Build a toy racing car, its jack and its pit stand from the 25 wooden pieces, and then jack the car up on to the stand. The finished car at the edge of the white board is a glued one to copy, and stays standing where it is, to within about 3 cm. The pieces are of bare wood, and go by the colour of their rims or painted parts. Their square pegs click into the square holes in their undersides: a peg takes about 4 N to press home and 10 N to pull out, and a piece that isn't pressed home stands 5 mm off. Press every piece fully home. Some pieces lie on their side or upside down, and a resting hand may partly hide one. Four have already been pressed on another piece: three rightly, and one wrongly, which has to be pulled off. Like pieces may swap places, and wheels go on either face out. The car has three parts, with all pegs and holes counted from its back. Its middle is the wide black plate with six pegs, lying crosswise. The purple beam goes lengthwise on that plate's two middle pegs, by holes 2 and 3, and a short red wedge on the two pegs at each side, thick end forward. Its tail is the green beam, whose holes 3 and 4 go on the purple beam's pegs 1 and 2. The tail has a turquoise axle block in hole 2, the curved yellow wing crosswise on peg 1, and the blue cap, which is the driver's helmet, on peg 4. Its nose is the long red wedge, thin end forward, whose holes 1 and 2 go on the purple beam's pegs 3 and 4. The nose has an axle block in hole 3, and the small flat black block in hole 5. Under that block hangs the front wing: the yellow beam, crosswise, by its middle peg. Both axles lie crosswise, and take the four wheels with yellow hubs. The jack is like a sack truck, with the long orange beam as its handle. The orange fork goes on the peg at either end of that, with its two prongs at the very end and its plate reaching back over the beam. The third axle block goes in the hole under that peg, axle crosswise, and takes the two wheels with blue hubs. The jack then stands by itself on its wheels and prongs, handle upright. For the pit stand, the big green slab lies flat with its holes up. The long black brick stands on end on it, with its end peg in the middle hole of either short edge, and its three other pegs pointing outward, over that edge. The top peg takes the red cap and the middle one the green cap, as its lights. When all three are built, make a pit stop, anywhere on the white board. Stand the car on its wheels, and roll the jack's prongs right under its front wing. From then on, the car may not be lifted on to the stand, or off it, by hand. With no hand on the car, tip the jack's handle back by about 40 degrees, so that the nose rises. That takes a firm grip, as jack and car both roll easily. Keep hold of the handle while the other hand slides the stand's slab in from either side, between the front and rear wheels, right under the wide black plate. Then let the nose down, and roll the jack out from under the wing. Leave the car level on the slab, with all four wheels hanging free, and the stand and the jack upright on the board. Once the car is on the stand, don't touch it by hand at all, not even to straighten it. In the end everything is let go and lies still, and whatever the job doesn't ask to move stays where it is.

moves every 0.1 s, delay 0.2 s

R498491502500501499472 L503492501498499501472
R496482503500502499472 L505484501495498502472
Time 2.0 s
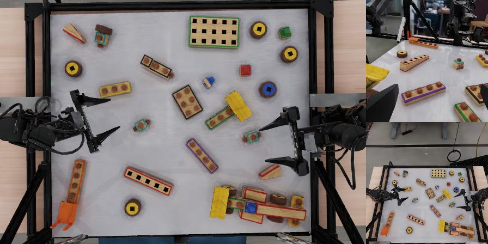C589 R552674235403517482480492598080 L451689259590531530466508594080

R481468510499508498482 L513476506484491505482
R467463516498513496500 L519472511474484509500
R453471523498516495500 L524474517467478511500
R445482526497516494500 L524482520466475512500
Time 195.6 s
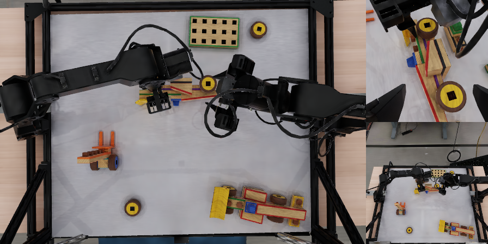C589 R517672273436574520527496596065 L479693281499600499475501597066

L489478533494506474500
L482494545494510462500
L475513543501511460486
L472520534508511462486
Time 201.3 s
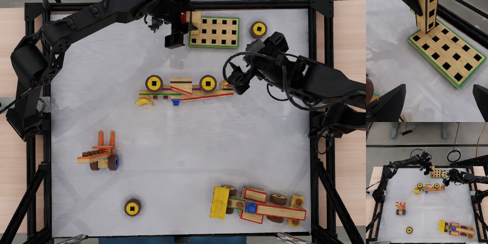C589 R539685300455574550572497570065 L511694325571571498497500400031

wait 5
L501499500
L501501500
L500503500
L500504500
L499505500
L500505500
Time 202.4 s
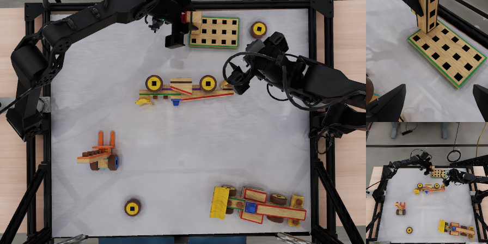C589 R539685300455574550572497570065 L511694325571570498497501400031

L500506500
L500504500
L499503500
L499503500
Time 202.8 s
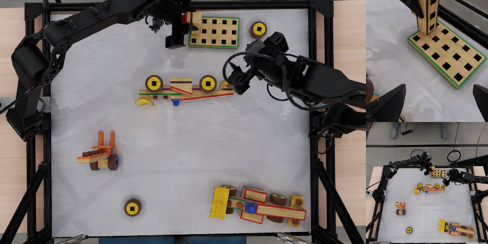C589 R539685300455574550572497570065 L512695325571570498497501400031

L499503499
L499503500
L499504500
L499502500
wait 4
L500496500
L500491499
L500492500
L501494501
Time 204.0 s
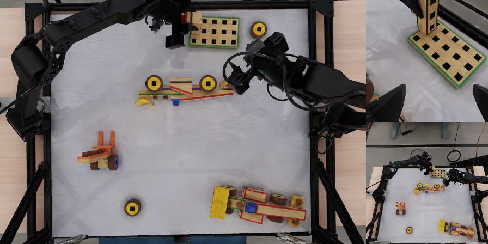C589 R539685300455574550572497570065 L511695325570571498497500400031

L501496501
L501494501
L501495501
L501496501
L501497500
L500498501
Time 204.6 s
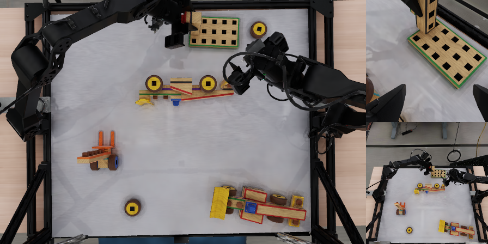C589 R539685300455574550572497570065 L511694325570571498497500400032

hold
hold
hold
L500501499
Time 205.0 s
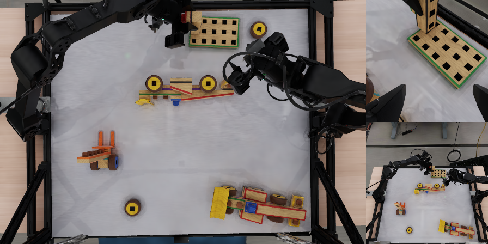C589 R539685300455574550572497570065 L511693325571571498497500400032

L500502499
L500504500
L500503500
L499502499500502499490
L498502499500504500490
L499501501500499500490
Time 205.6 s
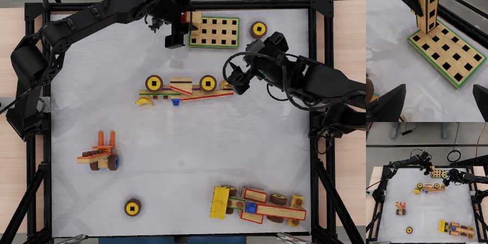C589 R539685300455574550572497570065 L511694325571570498496501400032

L500501504500493500490
L502502502500492500490
L504501499500495500490
L502502497500501500490
